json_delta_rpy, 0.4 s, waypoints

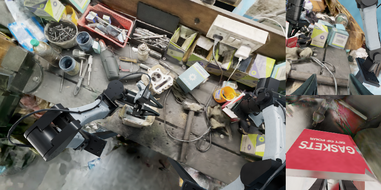R 438 -285 60, 0 3 -100, -95 32 1, 16. L 264 48 190, 2 -100 0, -93 -2 36, 35. Camera 184 74 844, 17 8 -98, 42 -91 0

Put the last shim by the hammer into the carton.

{"right": {"position": {"x": -0.3, "y": 0.4, "z": -1.8}, "rotation": {"roll": 0.1, "pitch": 0.2, "yaw": 0.1}, "grip": 0.02}, "left": {"position": {"x": 0.1, "y": 0.0, "z": -0.3}, "rotation": {"roll": 0.0, "pitch": 0.1, "yaw": 0.0}, "grip": 0.36}}
